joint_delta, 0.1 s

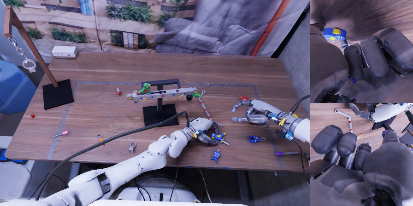R joints -74 -49 19 -103 8 7 45, 484 -290 184, -3 75 -66, -95 17 24, 38, tips -52 -140 241, -48 -186 240, -19 -135 143, 4 -133 146, 21 -137 140. L joints 32 7 65 -73 34 9 2, 467 -254 10, -9 -51 -86, 98 -18 0, 39, tips -83 142 217, -83 191 218, -35 141 113, -14 141 110, 7 145 107. Camera 30 10 881, 58 4 -81, 6 -100 0

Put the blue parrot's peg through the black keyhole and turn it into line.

R500500500500500500500502t500500500i500501500r500500500 L498492502517499494507502i500500500l500500500
